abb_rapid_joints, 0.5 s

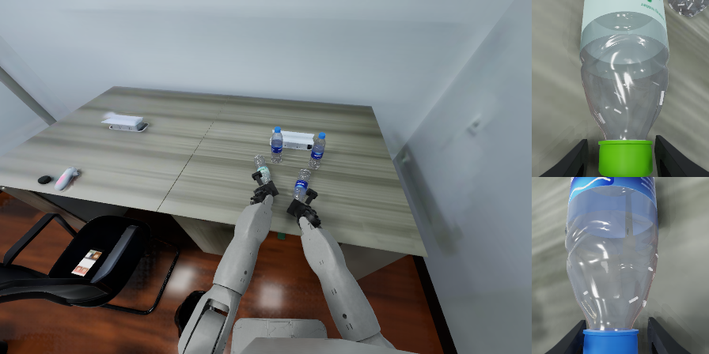R joints 1 -2 17 94 -49 -26 -38, 598 -68 26, 74 7 -67, -29 -86 -42, 42. L joints 11 1 -18 -79 48 25 -32, 697 66 27, 77 -10 -64, 24 -88 42, 45. Torso joints -275. Base. Camera 157 62 766, 64 2 -77, 2 -100 -1
T_ROB_R: MoveAbsJ [1.4,-1.5,17.5,93.9,-49.1,-26.4,-38.0], vmax, fine, tool0;
T_ROB_R: g_MoveTo 41.7;
T_ROB_L: MoveAbsJ [11.3,1.4,-17.7,-78.9,48.3,25.3,-31.7], vmax, fine, tool0;
T_ROB_L: g_MoveTo 45.5;
Set_torso [-275.0];
Set_base [0.0,0.0,0.0];

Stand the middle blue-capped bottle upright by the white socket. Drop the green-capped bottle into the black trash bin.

T_ROB_R: MoveAbsJ [1.2,-1.8,17.8,94.1,-48.5,-26.9,-38.2], vmax, fine, tool0;
T_ROB_R: g_MoveTo 0.0;
T_ROB_L: MoveAbsJ [11.2,1.4,-17.5,-79.7,48.4,25.8,-32.1], vmax, fine, tool0;
T_ROB_L: g_MoveTo 0.0;
